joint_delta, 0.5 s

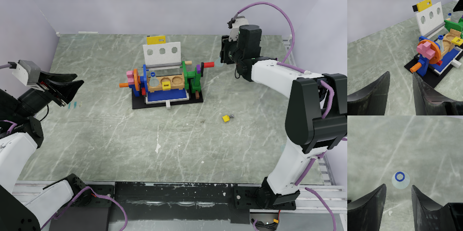R joints 11 117 76 10 1 -1, 547 -206 105, 86 14 -50, 17 -99 2, 36. L joints 28 68 28 38 66 1, 330 304 228, 79 -61 -1, -61 -79 1, 32. Camera 1 -1 720, 39 1 -92, 1 -100 0

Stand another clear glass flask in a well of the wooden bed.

R505555519538522521501 L500496503498500505499
